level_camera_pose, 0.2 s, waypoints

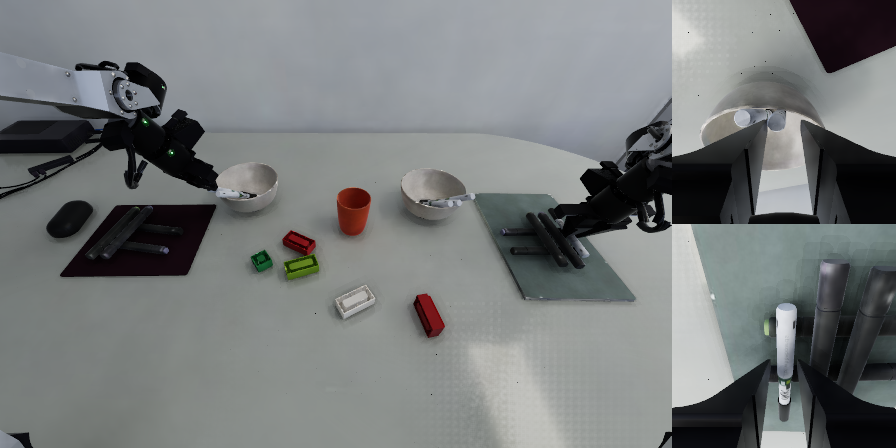R 499 427 391, 1 98 21, -100 1 2, 23. L -267 356 464, 22 89 39, -87 0 49, 26. Camera 463, 0 71 70, 100 0 0
R625607348501598521400501502023 L433589366522589539413500549026

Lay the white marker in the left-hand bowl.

R624607348501598521400501502015 L433587365522590539413500550026
